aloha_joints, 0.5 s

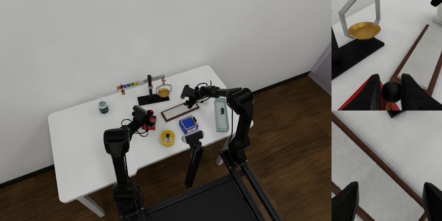R joints 10 102 -56 25 15 -63, 411 -220 97, 52 20 -83, 67 -70 25, 54. L joints -17 114 -50 49 -51 -22, 395 33 126, 52 -80 -31, -84 -54 0, 17. Camera -316 243 1181, 53 -23 -81, -40 -92 0
[-0.295, 1.993, -0.876, 0.853, -0.886, -0.381, 0.18, 0.176, 1.781, -0.973, 0.440, 0.268, -1.100, 0.56]

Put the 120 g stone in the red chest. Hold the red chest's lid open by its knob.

[-0.371, 2.055, -0.855, 0.724, -0.917, -0.273, 0.13, -0.023, 1.711, -1.004, 0.349, 0.524, -1.274, 0.56]
